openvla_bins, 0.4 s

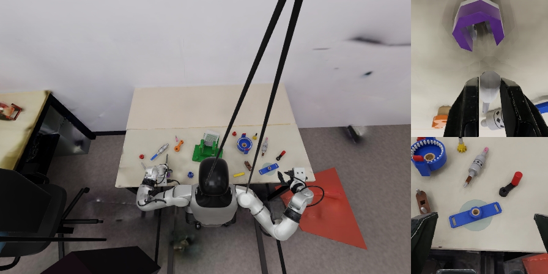R 416 181 935, -7 -43 90, 100 -8 4, 82. L -247 194 1142, -1 8 100, -100 4 -1, 16. Camera 1119, -1 -49 -87

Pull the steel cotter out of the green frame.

128 128 128 128 128 128 255 128 133 136 128 128 128 0
